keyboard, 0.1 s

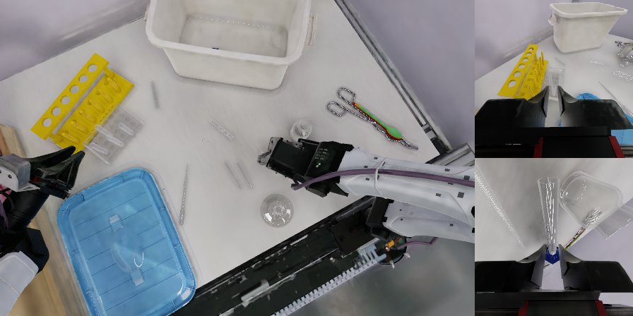R 218 708 159, 23 86 46, 15 -50 86, 27. L -353 619 145, 44 10 89, 90 -2 -44, 23. Camera 741, -1 98 21, 100 1 0

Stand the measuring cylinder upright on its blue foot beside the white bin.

-
